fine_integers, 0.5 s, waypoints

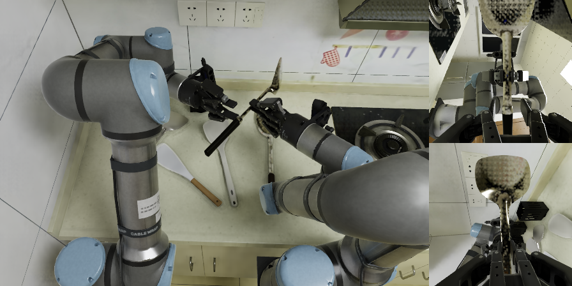R 409 -144 280, 69 69 -20, -12 -17 -98, 17. L 397 -86 272, -56 -80 20, 11 17 98, 45. Camera -157 -55 994, 53 2 -85, 4 -100 0
40889,-14438,28040,-16899,6605,-5910,1688,39662,-8642,27163,13182,-4179,-5088,4528

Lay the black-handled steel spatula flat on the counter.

40885,-14401,28094,-16863,6625,-5907,0,37642,-11450,28006,13173,-4171,-5097,554
